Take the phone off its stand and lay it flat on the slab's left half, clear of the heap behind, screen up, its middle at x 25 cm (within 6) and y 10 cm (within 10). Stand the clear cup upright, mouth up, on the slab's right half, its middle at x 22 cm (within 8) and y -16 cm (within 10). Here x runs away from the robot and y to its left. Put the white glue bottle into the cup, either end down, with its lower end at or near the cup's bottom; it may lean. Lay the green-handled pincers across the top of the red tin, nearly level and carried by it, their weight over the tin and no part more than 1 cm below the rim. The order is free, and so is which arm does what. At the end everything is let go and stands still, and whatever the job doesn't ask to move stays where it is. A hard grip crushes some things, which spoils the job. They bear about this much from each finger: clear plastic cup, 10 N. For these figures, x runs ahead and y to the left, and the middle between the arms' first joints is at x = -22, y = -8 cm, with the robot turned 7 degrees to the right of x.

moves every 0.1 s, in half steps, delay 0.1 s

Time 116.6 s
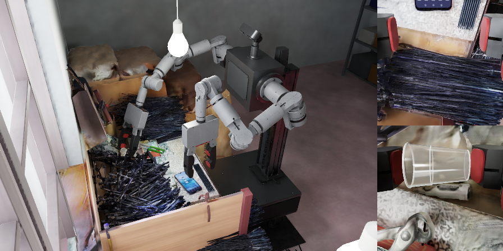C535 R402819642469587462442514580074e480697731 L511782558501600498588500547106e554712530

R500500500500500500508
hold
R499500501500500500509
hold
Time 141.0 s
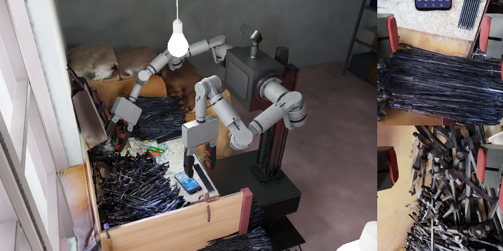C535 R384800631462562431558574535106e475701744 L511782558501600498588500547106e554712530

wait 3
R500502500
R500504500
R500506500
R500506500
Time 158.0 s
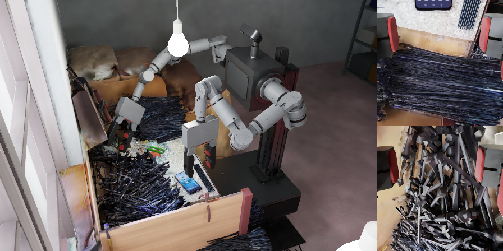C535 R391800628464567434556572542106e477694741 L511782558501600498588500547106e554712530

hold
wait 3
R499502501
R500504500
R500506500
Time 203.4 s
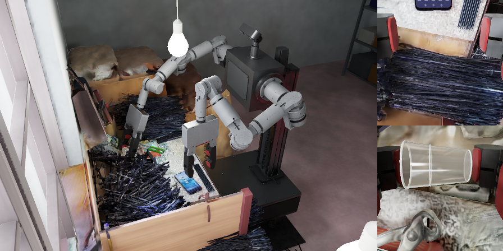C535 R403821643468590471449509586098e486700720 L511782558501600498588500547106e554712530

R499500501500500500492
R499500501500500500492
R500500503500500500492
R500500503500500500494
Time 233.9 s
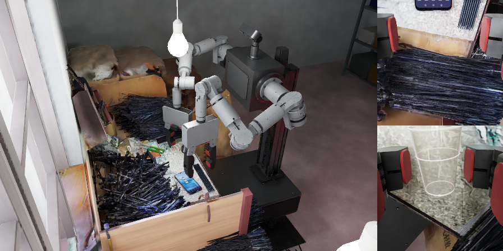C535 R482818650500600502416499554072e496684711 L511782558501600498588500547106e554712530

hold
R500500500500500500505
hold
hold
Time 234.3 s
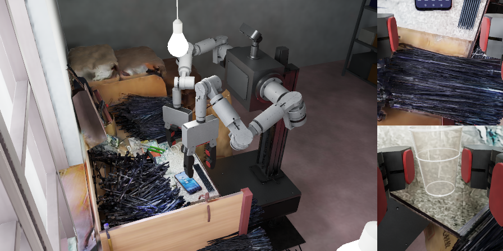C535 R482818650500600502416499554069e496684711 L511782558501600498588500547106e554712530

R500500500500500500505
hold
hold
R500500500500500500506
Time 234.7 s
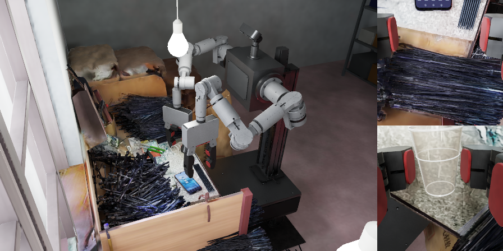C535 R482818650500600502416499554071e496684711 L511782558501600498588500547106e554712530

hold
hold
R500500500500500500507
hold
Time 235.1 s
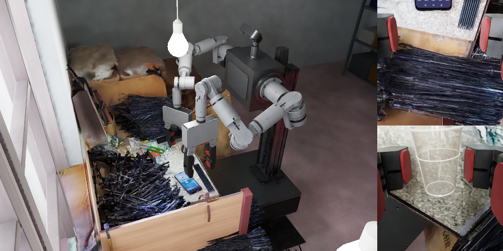C535 R482818650500600502416499554075e496684711 L511782558501600498588500547106e554712530

hold
R500500500500500500506
hold
hold
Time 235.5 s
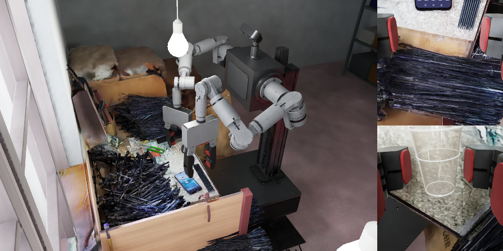C535 R482818650500600502416499554070e496684711 L511782558501600498588500547106e554712530

R500500500500500500505
hold
hold
hold
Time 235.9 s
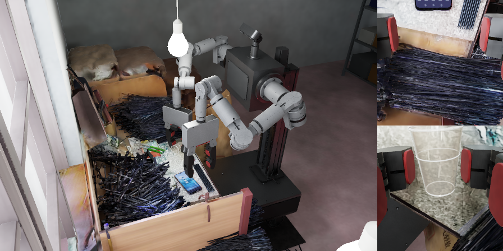C535 R482818650500600502416499554068e496684711 L511782558501600498588500547106e554712530

R500500500500500500505
hold
hold
R500500500500500500505
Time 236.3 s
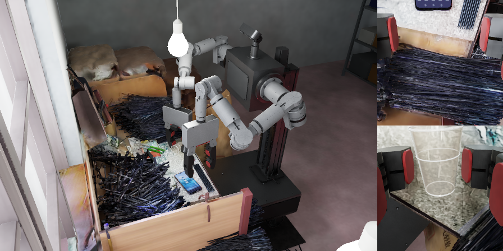C535 R482818650500600502416499554072e496684711 L511782558501600498588500547106e554712530

hold
R499502499
R497506497500500500507
R497508497500500500495
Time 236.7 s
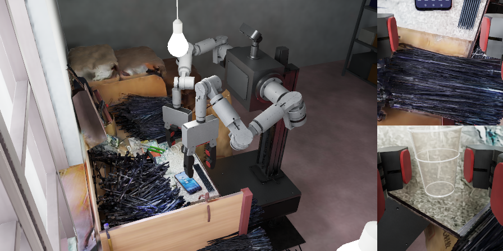C535 R482818650500600502416499555074e496685711 L511782558501600498588500547106e554712530

R498508496
R499504499500500500491
R500502500500500500491
R500500500500500500496
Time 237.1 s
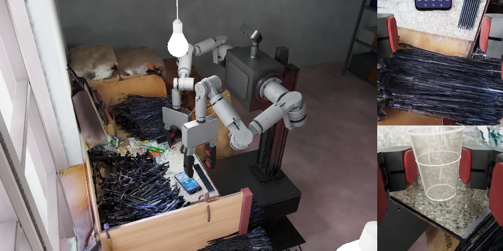C535 R482819649500600501416499555059e496686711 L511782558501600498588500547106e554712530

R500500500500500500491
R500500500500500500508
hold
R500500500500500500509
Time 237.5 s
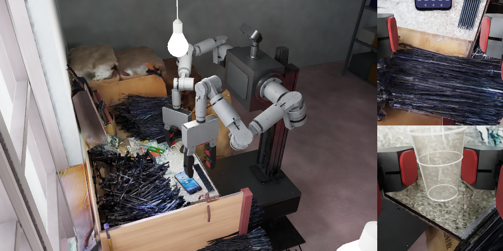C535 R482819649500600501416499555048e496686711 L511782558501600498588500547106e554712530

hold
R500500500500500500508
R500500500500500500505
R500500500500500500505
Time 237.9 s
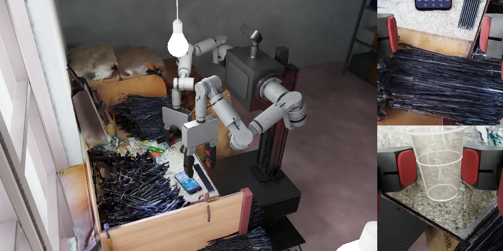C535 R482819649500600501416499555047e496686711 L511782558501600498588500547106e554712530

R500500500500500500506
hold
R500502500500500500508
R500500500
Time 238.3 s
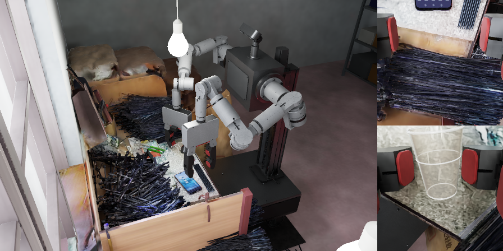C535 R482819649500600501416499555048e496686711 L511782558501600498588500547106e554712530

R500500500500500500508
hold
R500500500500500500510
hold
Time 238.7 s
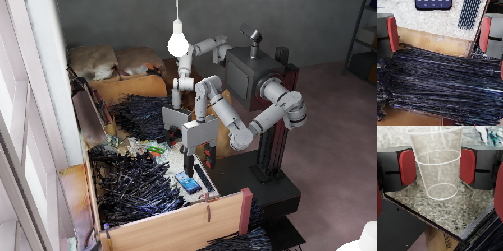C535 R482819649500600501416499555046e496686711 L511782558501600498588500547106e554712530

R500500500500500500505
R500500500500500500506
hold
R500500500500500500507
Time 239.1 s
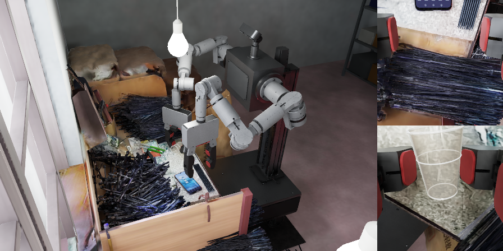C535 R481819649500600501416499555049e496686711 L511782558501600498588500547106e554712530

hold
R500500500500500500509
hold
hold
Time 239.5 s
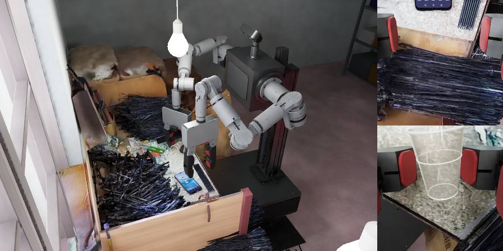C535 R481819649500600501416499555048e496686711 L511782558501600498588500547106e554712530

R501500499500500500505
hold
R500500500500500500507
hold
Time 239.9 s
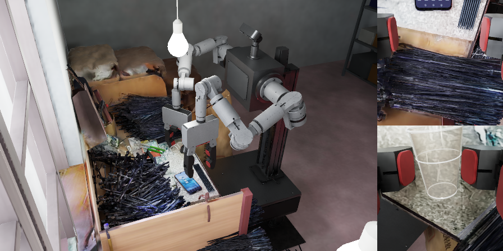C535 R481819649500600502416499555048e496686711 L511782558501600498588500547106e554712530

R500500500500500500510
hold
R500500500500500500506
hold
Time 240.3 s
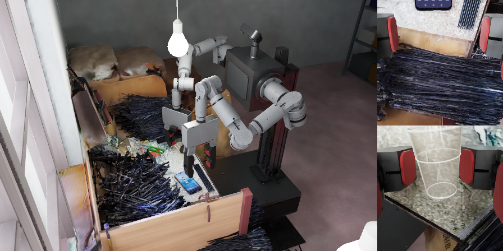C535 R481819649500600502416499555047e496686711 L511782558501600498588500547106e554712530

R500500500500500500505
R500500500500500500507
hold
R500500500500500500507
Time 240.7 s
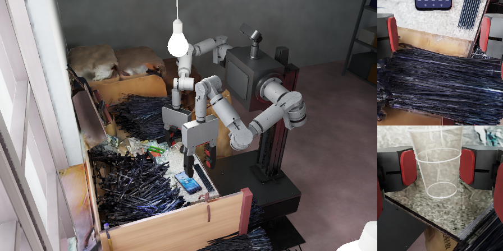C535 R481819649500600502416499555050e496686711 L511782558501600498588500547106e554712530

hold
R500500500500500500508
hold
R500500500500500500507
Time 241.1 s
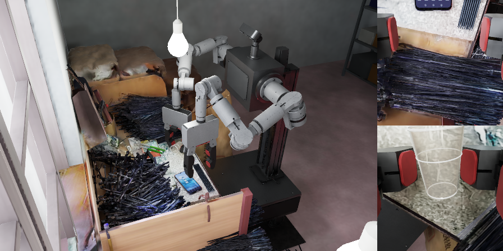C535 R481819649500600502416499555047e496686711 L511782558501600498588500547106e554712530

R500500500500500500505
hold
R500500500500500500506
hold
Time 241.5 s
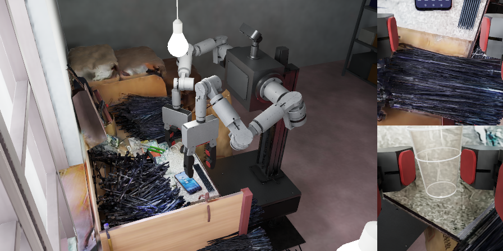C535 R481819649500600502416499555048e496686711 L511782558501600498588500547106e554712530

R500500500500500500509
hold
R500500500500500500505
hold
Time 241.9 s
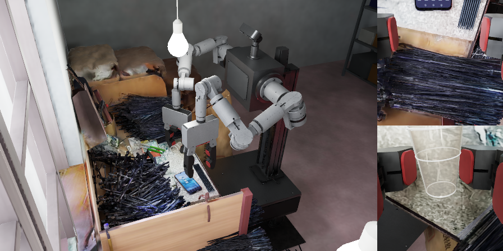C535 R481819649500600502416499555048e496686711 L511782558501600498588500547106e554712530

hold
R500500500500500500506
hold
R500500500500500500508
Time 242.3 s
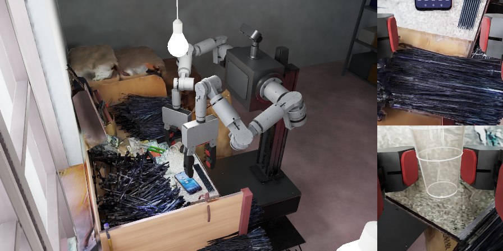C535 R481819649500600502416499555049e496686711 L511782558501600498588500547106e554712530

hold
R500500500500500500506
hold
hold
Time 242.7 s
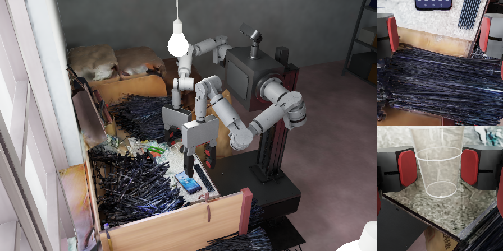C535 R481819649500600501416499555046e496686711 L511782558501600498588500547106e554712530

R500500500500500500506
hold
R500500500500500500506
hold
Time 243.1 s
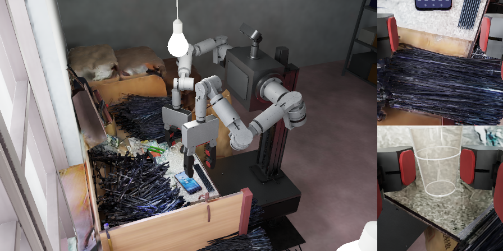C535 R481819649500600502416499555047e496686711 L511782558501600498588500547106e554712530

R500500500500500500507
hold
hold
R500500500500500500507
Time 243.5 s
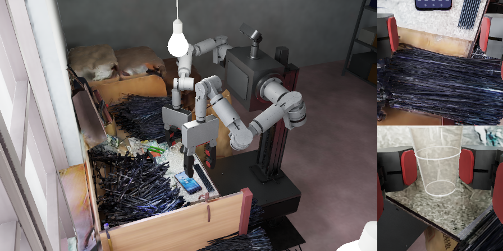C535 R481819649500600501416499554049e496686711 L511782558501600498588500547106e554712530

hold
R500502500500500500507
hold
R500500500500500500505
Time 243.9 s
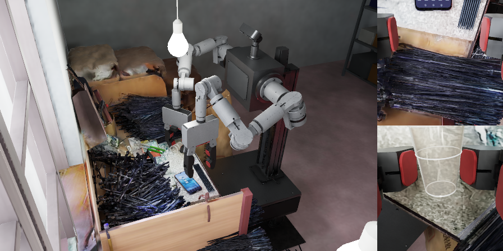C535 R481819649500600502416499554047e496686711 L511782558501600498588500547106e554712530

R500500500500500500505
hold
R500500500500500500507
hold
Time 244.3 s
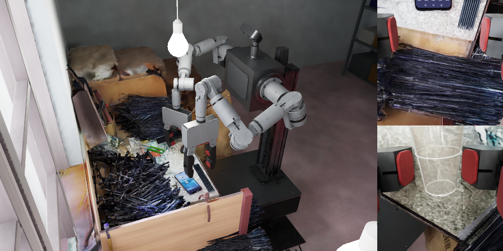C535 R481819649500600501416499554048e496686711 L511782558501600498588500547106e554712530

R500500500500500500507
hold
R500500500500500500508
R500500500500500500505
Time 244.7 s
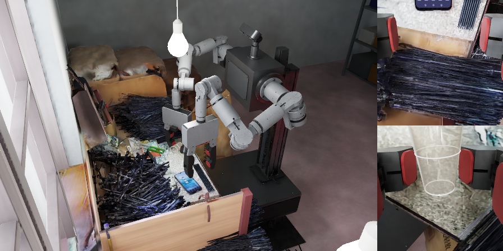C535 R481819649500600501416499554048e496686711 L511782558501600498588500547106e554712530

hold
R500500500500500500507
hold
R500500500500500500508
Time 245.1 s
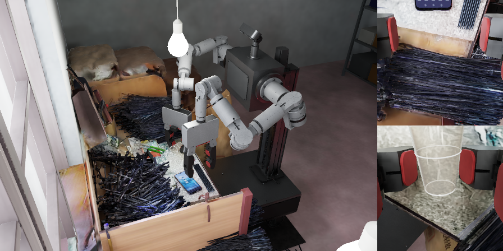C535 R481819649500600502416499554048e496686711 L511782558501600498588500547106e554712530

hold
hold
R499500501500500500506
hold
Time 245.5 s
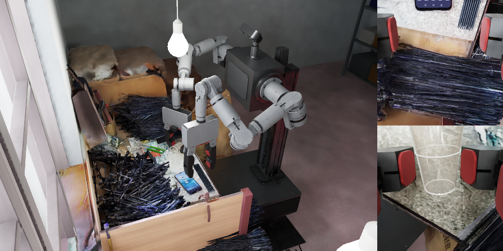C535 R481819649500600501416499554048e496686711 L511782558501600498588500547106e554712530

R500500500500500500507
hold
R500500500500500500506
hold
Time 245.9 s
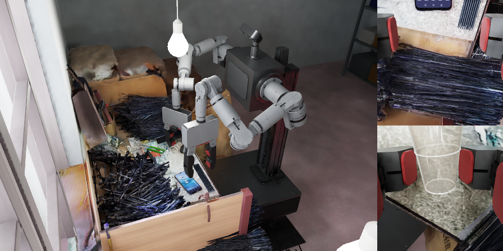C535 R481819649500600501416499554047e496686711 L511782558501600498588500547106e554712530

hold
R500500500500500500505
hold
R500500500500500500507
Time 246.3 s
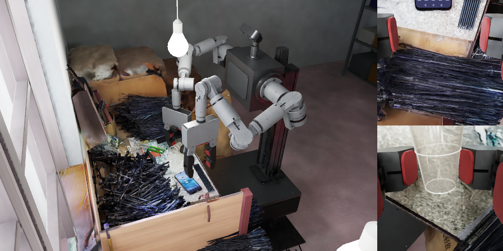C535 R481819649500600501416499554048e496686711 L511782558501600498588500547106e554712530

hold
hold
R500500500500500500495
R500500500500500500492
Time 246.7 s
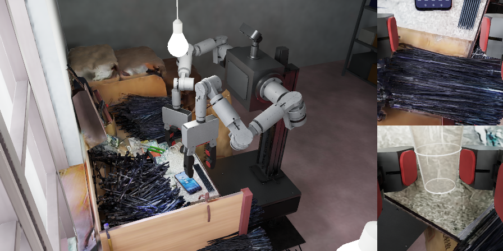C535 R481819649500600501416499554045e496686711 L511782558501600498588500547106e554712530

hold
hold
hold
R500500500500500500506
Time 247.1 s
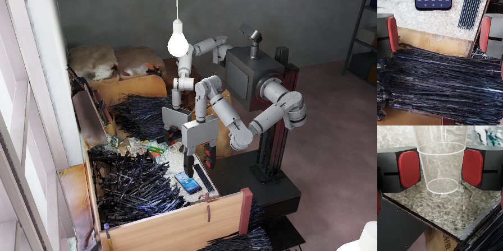C535 R481819649500600501416499554038e496686711 L511782558501600498588500547106e554712530

hold
R500500500500500500510
hold
R500500500500500500507
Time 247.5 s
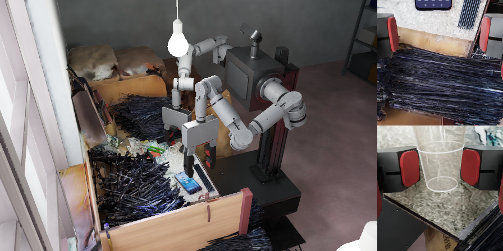C535 R481819649500600501416499554036e496686711 L511782558501600498588500547106e554712530

hold
R500500500500500500505
hold
hold
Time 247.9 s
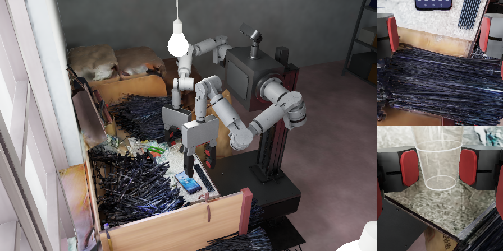C535 R481819649500600501416499554036e496686711 L511782558501600498588500547106e554712530

R500494500500500500507
R500488500
R500486500500500500512
R500486500
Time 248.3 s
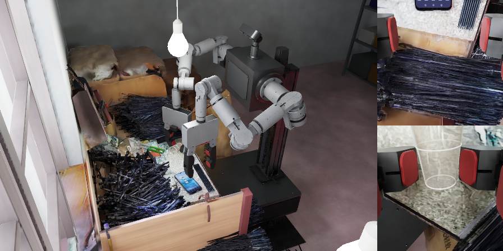C535 R481818649500600501416499554039e496685711 L511782558501600498588500547106e554712530

R499488501500500500507
R500490500
R500496500
R500498500500500500509
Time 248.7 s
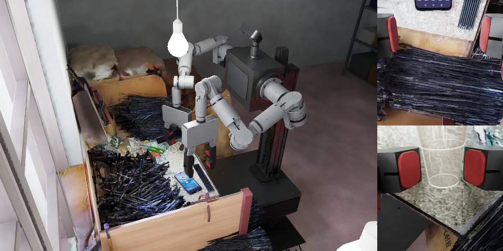C535 R482816649500600501416499554035e496684711 L511782558501600498588500547106e554712530

R500500500500500500505
R500500500500500500511
hold
R499500501500500500509
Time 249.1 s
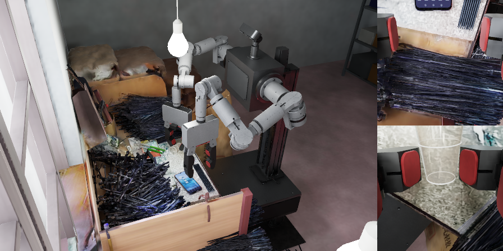C535 R482815649500600501416499554037e496683711 L511782558501600498588500547106e554712530

hold
R500500500500500500510
hold
R500500500501500501510
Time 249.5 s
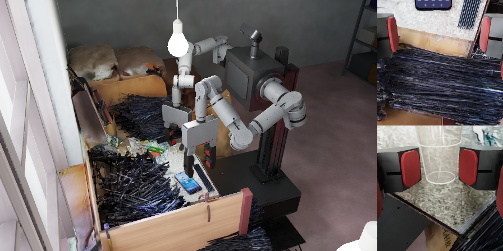C535 R482815649500600501416499554037e496683711 L511782558501600498588500547106e554712530

hold
R500500500500500500511
hold
R500500500500500500510
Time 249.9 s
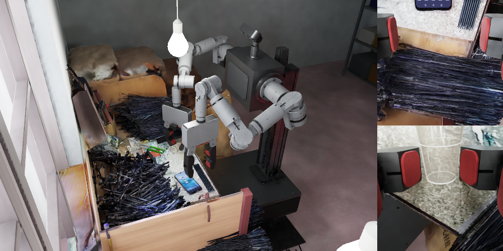C535 R481815649499600502416499554037e496683711 L511782558501600498588500547106e554712530

hold
R500500500500500500509
hold
R500500500500500500510
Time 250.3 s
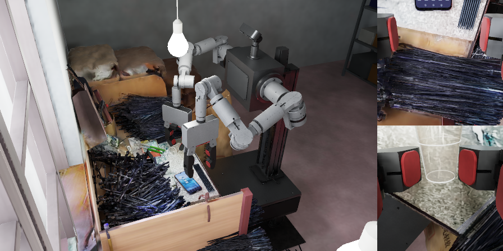C535 R481815649499600501416499554037e496683711 L511782558501600498588500547106e554712530

hold
R500500500500500500511
R500500500500500500507
R500500500500500500507
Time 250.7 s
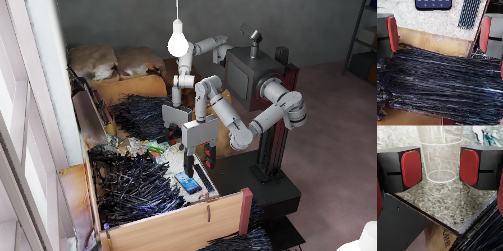C535 R481815649499600501416499554036e496683711 L511782558501600498588500547106e554712530

R499500501500500500505
R500500500500500500508
hold
R500500500500500500511
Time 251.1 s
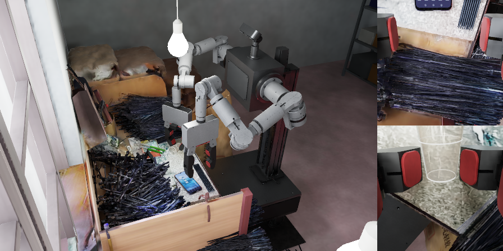C535 R481815649499600502416499554035e496683711 L511782558501600498588500547106e554712530

hold
R500500500500500500508
R501500499500500500505
R500500500500500500506
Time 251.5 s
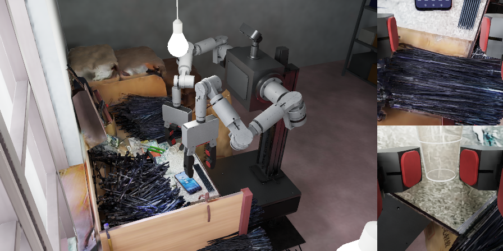C535 R482815649499600501416499554035e496683711 L511782558501600498588500547106e554712530

R500500500500500500506
hold
R500500500500500500506
hold
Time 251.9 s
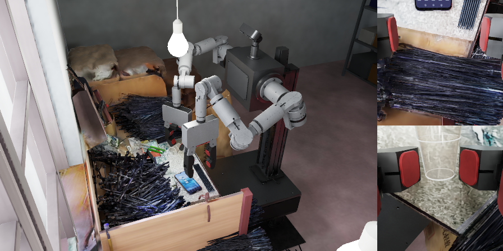C535 R482815649499600502416499554036e496683711 L511782558501600498588500547106e554712530

R500500500500500500506
hold
R500500500500500500506
hold
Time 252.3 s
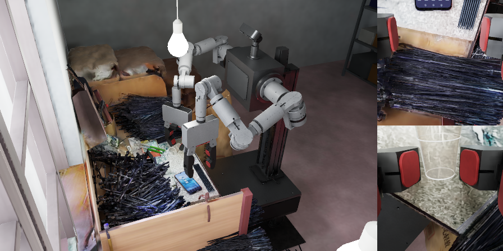C535 R482815649499600502416499554036e496683711 L511782558501600498588500547106e554712530

R500500500500500500506
hold
R500500500500500500506
hold
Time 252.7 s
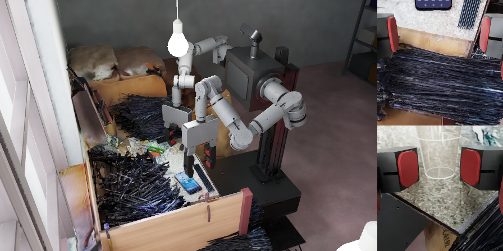C535 R482815649499600502416499554036e496683711 L511782558501600498588500547106e554712530

R500500500500500500507
R500500500
R499500501500500500507
hold
